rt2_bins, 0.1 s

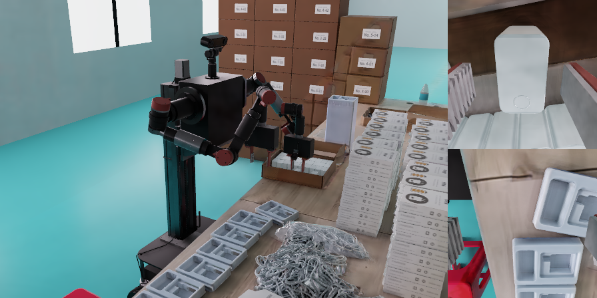R 391 -148 207, 0 1 -100, 100 1 0, 70. L 419 185 68, 1 0 -100, -100 6 -1, 48. Base. Camera 1165 -1595 859, -52 78 -34, 83 55 0

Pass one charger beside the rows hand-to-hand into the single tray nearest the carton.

0 128 128 128 128 128 128 0 128 129 125 129 128 128 80 128 128 128
